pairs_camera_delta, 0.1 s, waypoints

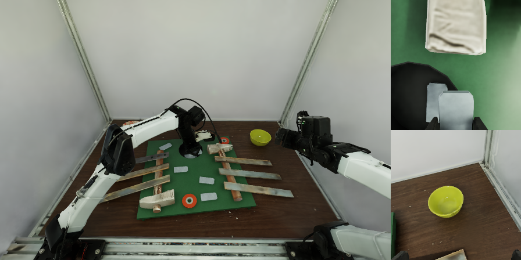R 382 28 686, 12 -17 98, 97 22 -8, 88. L -2 102 803, 25 66 71, 25 66 -70, 29. Camera 665, 1 -77 -63

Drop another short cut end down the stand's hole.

R: position x=+0 y=+0 z=+0 | L: position x=-11 y=-33 z=+24 rotation rx=+5.6 ry=+6.2 rz=+0.1 grip=-17
